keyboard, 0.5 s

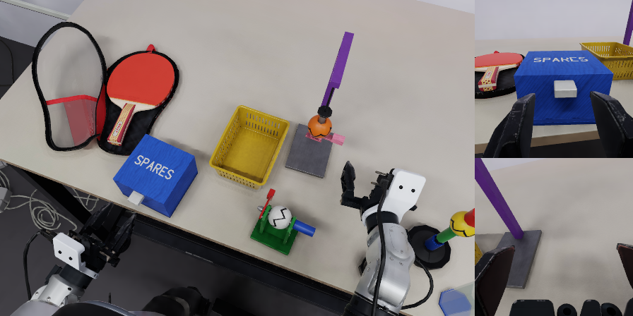R 240 605 300, 9 28 95, 96 23 -16, 85. L -203 616 225, 47 -5 88, 88 -1 -47, 45. Camera 687, 0 88 48, 100 0 0

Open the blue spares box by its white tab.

L> d11 f5 w17 x1
